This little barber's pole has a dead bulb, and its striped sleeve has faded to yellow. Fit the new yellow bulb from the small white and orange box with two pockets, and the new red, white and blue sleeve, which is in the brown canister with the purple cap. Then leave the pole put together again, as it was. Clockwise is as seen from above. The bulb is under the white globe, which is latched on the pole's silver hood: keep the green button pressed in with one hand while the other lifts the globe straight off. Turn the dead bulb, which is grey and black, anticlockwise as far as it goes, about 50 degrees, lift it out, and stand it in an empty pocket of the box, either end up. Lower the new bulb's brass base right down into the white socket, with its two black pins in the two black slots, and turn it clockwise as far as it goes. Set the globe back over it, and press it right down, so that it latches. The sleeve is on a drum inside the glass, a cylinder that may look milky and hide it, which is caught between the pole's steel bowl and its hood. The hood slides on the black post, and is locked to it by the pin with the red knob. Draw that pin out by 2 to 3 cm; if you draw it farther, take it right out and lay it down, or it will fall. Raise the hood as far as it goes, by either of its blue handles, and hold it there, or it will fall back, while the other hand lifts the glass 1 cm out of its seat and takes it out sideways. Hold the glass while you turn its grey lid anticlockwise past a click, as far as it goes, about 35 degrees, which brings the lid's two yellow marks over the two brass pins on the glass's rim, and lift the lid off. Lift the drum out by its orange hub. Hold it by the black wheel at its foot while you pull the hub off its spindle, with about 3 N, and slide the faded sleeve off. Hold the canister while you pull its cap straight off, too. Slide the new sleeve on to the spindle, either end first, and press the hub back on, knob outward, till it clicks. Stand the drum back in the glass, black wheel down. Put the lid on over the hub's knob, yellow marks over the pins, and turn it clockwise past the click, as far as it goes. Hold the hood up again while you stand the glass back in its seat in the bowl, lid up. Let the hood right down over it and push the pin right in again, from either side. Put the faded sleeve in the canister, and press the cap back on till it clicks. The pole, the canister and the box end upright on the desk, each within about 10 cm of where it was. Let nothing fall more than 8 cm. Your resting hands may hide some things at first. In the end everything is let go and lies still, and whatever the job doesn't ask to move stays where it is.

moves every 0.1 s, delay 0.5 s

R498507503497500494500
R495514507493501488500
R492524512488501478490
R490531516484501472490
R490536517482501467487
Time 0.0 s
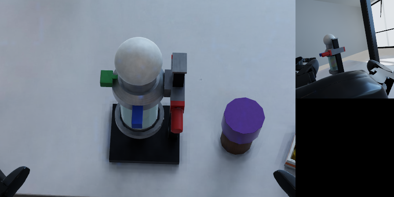C563 R552673325427478564561520577095e552671249 L455676328575476562445532578095e453671250

R489539517481502465490
R490539516481502466488
R492538515481502467491
R495532512484502473491
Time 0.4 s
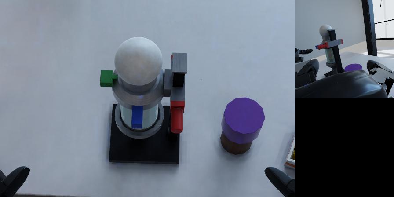C563 R550679329425500566565517574090e553670252 L455676328575476562445532578095e453671250

R496526508488502478494
R499515504493501486500
R501506502497500492500
R502501502499500496500
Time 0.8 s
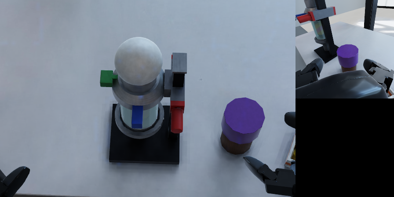C563 R546690335433542562570507571078e553669261 L455676328575476562445532578095e453671250

R502498502
R502498502
R502497503
R501497503
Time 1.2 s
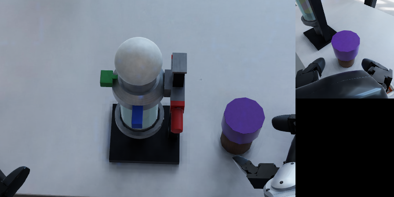C563 R544697337442560556571503570074e551668267 L455676328575476562445532578095e453671250

R501498502
hold
hold
hold
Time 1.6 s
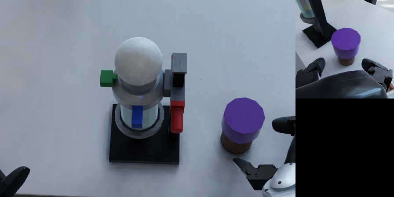C563 R544697337444561556572503570074e550668267 L455676328575476562445532578095e453671250

R496504504
R492509509
R488512512501500501500
R486515512
R487514511
R488513511
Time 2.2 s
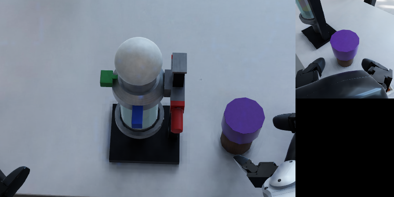C563 R544697338444561556572502570074e550668268 L455676328575476562445532578095e453671250

R492509506
R496505502
R497501500500500500460
R497500500501500500460
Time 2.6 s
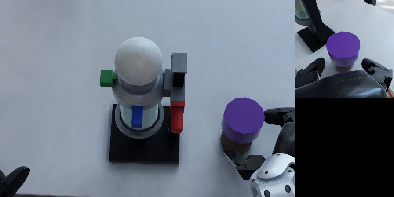C563 R540701342444560557572501570074e547667272 L455676328575476562445532578095e453671250

R497500500500500500460
R497500500500500500460
R497500500500499501460
R497500500500499501460
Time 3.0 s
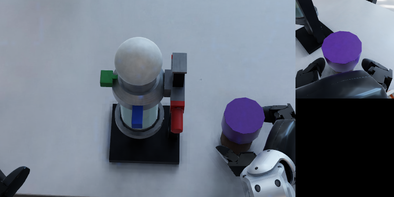C563 R539703344444561557572501569063e545666274 L455676328575476562445532578095e453671250

R498500500500499501460
hold
hold
hold
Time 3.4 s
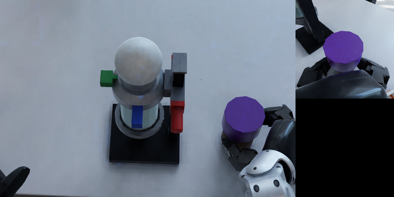C563 R539703344445561557572501569047e545666274 L455676328575476562445532578095e453671250

hold
R499492500500507500490 L508496497500506508500
R499484499500514500490 L516492494501513516500
R502476499501520500490 L528486490501522526494
R503475499501522499490 L534483488501526530494
R493481487500509499490 L537482487501528533492
R483485477500496499490 L537483487501528534494
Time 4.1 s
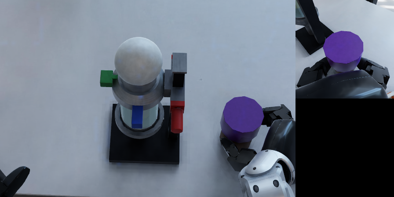C563 R539703344445561557573502569047e543666274 L456676328576477561446531578095e451671249

R468487465502482499490 L537482487501528534492
R456487460502475499490 L536483486500528534494
R451487455502472499490 L534484486500527534492
R450486455502472499490 L532486486500526534494
